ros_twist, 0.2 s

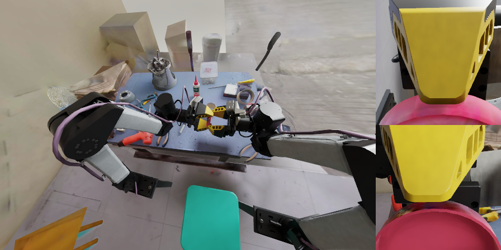R 297 4 179, 0 100 -2, 100 0 0, 61. L 296 12 180, -1 -100 0, 1 0 100, 79. Camera 60 -2 568, 45 21 -87, 23 -97 -12

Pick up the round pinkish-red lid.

right_twist: {linear: {x: -0.005, y: 0.004, z: -0.003}, angular: {x: 0.00, y: 0.00, z: 0.00}}
right_gripper: {position: 0.057}
left_twist: {linear: {x: -0.002, y: 0.001, z: 0.002}, angular: {x: 0.00, y: -0.01, z: 0.01}}
left_gripper: {position: 0.080}
